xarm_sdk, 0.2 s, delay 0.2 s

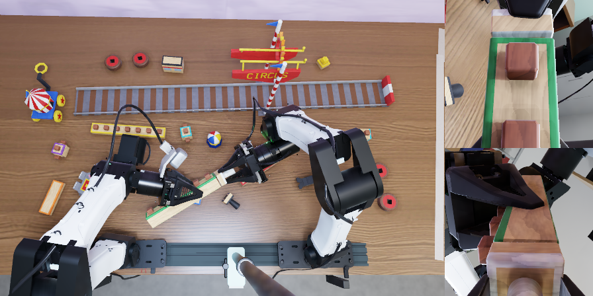R 190 -5 155, -43 89 -12, -74 -43 -52, 30. L 151 65 148, -12 -94 -31, -48 -22 85, 31. Camera 40 21 912, 28 -2 -96, 0 -100 2
right.set_servo_cartesian([190.4, -4.6, 155.0, -102.8, 57.5, 14.9])
right.set_gripper_position(268)
left.set_servo_cartesian([151.4, 65.3, 147.8, 110.2, -25.3, -16.1])
left.set_gripper_position(277)

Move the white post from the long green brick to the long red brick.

right.set_servo_cartesian([201.8, -19.8, 156.1, -103.6, 57.7, 13.4])
right.set_gripper_position(0)
left.set_servo_cartesian([145.2, 77.8, 148.5, 110.2, -25.2, -15.9])
left.set_gripper_position(0)
